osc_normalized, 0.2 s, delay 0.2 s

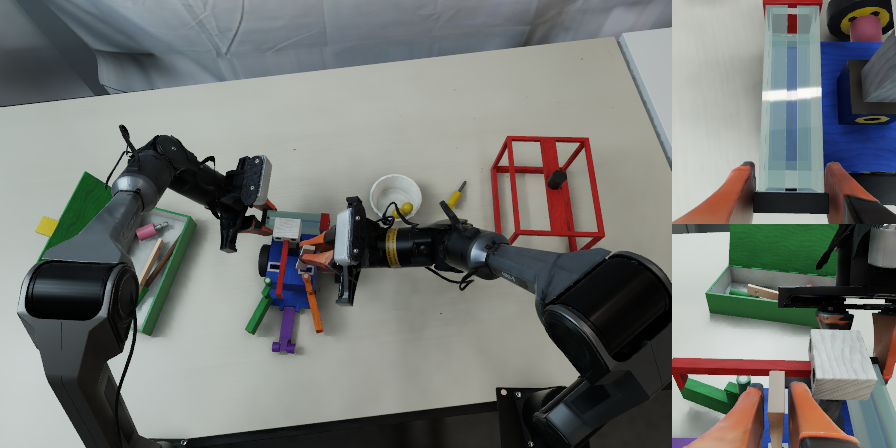R 272 32 148, 20 91 -37, 98 -22 0, 6. L 367 100 73, -13 -55 -82, -97 23 0, 31. Camera 9 -5 867, 39 -1 -92, -12 -99 -4

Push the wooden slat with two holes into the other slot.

[-0.004, -0.005, -0.018, 0.000, 0.000, 0.000, 1.00, 0.000, 0.000, 0.000, 0.000, 0.000, 0.000, 1.00]
